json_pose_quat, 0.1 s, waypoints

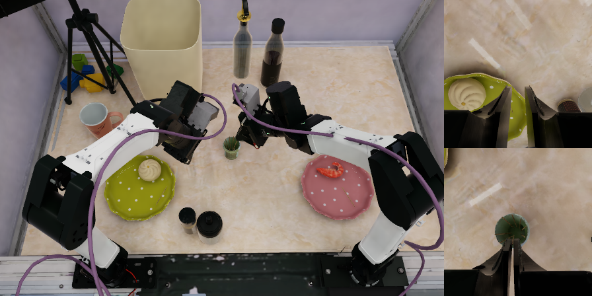R 338 -7 109, 35 75 -55, 86 -50 -13, 1. L 275 131 108, 26 -25 -93, -62 -78 3, 13. Camera -159 30 953, 48 1 -88, -1 -100 -1
{"right": {"position": [0.338, -0.007, 0.109], "rotation": [0.284, -0.780, -0.411, -0.377], "gripper": 0.001}, "left": {"position": [0.275, 0.131, 0.108], "rotation": [0.076, 0.929, -0.321, 0.168], "gripper": 0.013}}

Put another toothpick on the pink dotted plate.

{"right": {"position": [0.332, -0.017, 0.156], "rotation": [0.281, -0.771, -0.414, -0.393], "gripper": 0.000}, "left": {"position": [0.319, 0.067, 0.146], "rotation": [0.179, 0.844, -0.385, 0.328]}}
